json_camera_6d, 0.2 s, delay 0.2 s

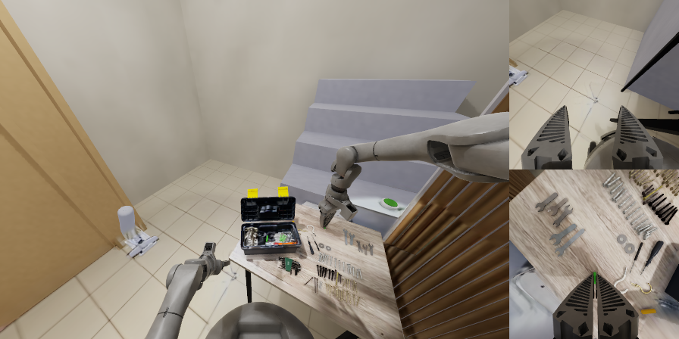R 348 281 741, 0 84 54, -91 23 -35, 5. L -200 498 788, 1 46 89, 100 -1 -1, 119. Base. Camera 653, 0 -84 -54
{"right": {"position": [0.348, 0.281, 0.741], "rotation": [0.419, 0.493, -0.763, -0.908, 0.226, -0.353], "gripper": 0.005}, "left": {"position": [-0.200, 0.498, 0.788], "rotation": [-0.001, -0.890, 0.456, 1.000, -0.007, -0.012], "gripper": 0.119}, "base": [0.000, 0.000, 0.000]}

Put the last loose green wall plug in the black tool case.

{"right": {"position": [0.351, 0.272, 0.730], "rotation": [0.424, 0.482, -0.767, -0.906, 0.232, -0.355], "gripper": 0.000}, "left": {"position": [-0.200, 0.498, 0.788], "rotation": [-0.001, -0.889, 0.457, 1.000, -0.007, -0.012], "gripper": 0.120}, "base": [0.000, 0.000, 0.000]}
